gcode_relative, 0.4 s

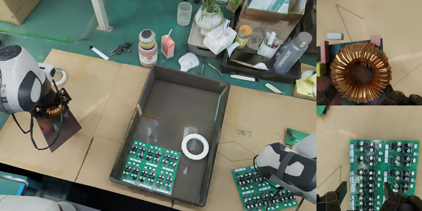R 360 -414 86, 0 -1 -100, -90 -44 0, 68. L 369 440 141, 0 -1 -100, 74 -67 0, 80. Camera 76 -46 974, 45 11 -89, 25 -97 0

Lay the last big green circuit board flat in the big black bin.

T1 G91 G1 X-0.6 Y-0.2 Z-7.9 A0.0 B0.0 C0.0 S67.7
T2 G91 G1 X0.3 Y-0.6 Z0.3 A-0.1 B-0.1 C0.1 S39.7
